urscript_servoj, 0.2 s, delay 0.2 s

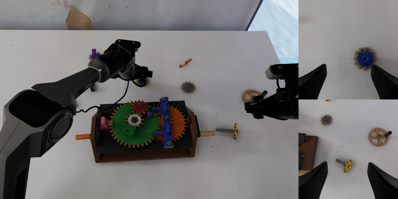R joints -11 68 -49 20 50 -29, 284 -309 195, 51 12 -85, 12 -99 -7, 66. L joints -30 129 -102 12 42 -27, 486 50 61, 44 -8 -90, -18 -98 0, 76. Camera 2 4 683, 52 -3 -85, -2 -100 2
servoj([-0.1969, 1.1894, -0.8612, 0.3463, 0.8744, -0.5119]) # right
rq_move(86) # right
servoj([-0.5268, 2.2509, -1.7849, 0.2037, 0.7405, -0.4703]) # left
rq_move(61) # left

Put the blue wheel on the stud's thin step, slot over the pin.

servoj([-0.4230, 0.9326, -0.6337, 0.5947, 0.8681, -0.9341]) # right
rq_move(84) # right
servoj([-0.5949, 2.3307, -1.8789, 0.2730, 0.7256, -0.5726]) # left
rq_move(58) # left
